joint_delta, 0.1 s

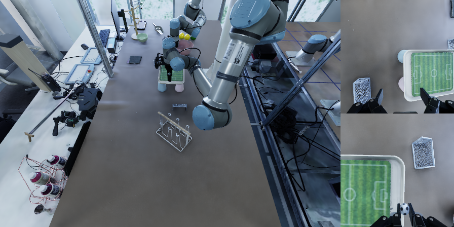R joints 31 -56 107 -100 110 68, 395 -134 133, 0 0 -100, -1 -100 0, 22. L joints -42 -113 -115 -92 -124 -64, 417 210 206, -1 -20 -98, -2 -98 20, 88. Camera 376 1125 1004, 3 -58 -81, -100 -4 -1

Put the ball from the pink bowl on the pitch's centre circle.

R486649404449491511478
